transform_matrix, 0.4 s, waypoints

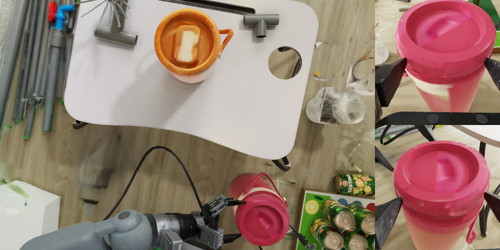R 199 -202 256, 51 73 -45, 85 -52 12, 94. L 212 -111 255, 28 -84 -47, -96 -25 -13, 88. Camera 438 77 1114, -6 3 -100, 34 -94 -5
right matrix: 0.148 0.847 0.512 0.199 0.443 -0.519 0.731 -0.202 0.884 0.119 -0.452 0.256; gripper: 0.094
left matrix: 0.007 -0.959 0.282 0.212 -0.489 -0.250 -0.836 -0.111 0.872 -0.132 -0.471 0.255; gripper: 0.088

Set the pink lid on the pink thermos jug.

right matrix: 0.206 0.857 0.473 0.205 0.424 -0.514 0.746 -0.198 0.882 0.047 -0.469 0.259; gripper: 0.083
left matrix: 0.068 -0.969 0.238 0.217 -0.488 -0.240 -0.839 -0.116 0.870 -0.059 -0.489 0.258; gripper: 0.084
